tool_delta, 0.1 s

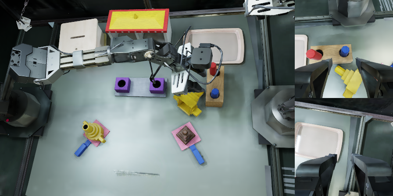R 218 631 470, -4 90 42, 100 0 9, 22. L 39 712 307, 63 76 -15, -19 -3 -98, 44. Camera 854, -17 92 35, 98 18 0

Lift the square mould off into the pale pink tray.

R500500500500500500501 L457483462471494515501
